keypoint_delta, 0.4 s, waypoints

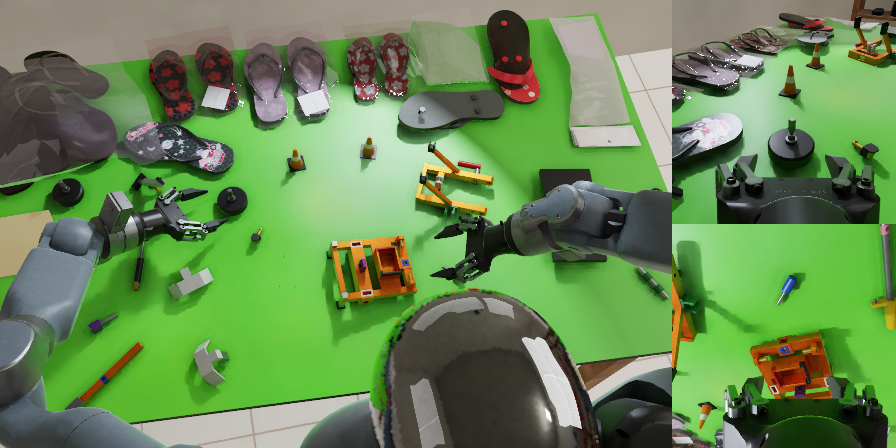R 177 1094 476, -62 78 14, -15 5 -99, 69. L -237 1178 619, 70 50 51, 60 0 -80, 76. Camera 1206, 0 90 44, 100 0 0

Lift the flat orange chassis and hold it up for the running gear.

R433480536511525470553522459 L500500500497500503503500496
